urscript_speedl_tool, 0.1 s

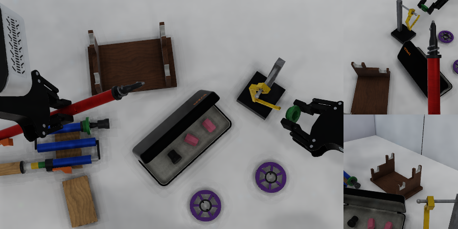R 194 822 216, -68 54 49, 58 0 81, 30. L -150 721 195, 49 87 9, 17 0 -99, 15. Camera 924, 0 97 26, 100 0 0

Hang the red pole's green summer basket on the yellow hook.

speedl(in_tool([0.003, 0.003, -0.003, 0.00, 0.00, 0.00]), a=5) # right
rq_move(174) # right
speedl(in_tool([0.000, 0.000, 0.000, 0.00, 0.00, 0.00]), a=5) # left
rq_move(255) # left
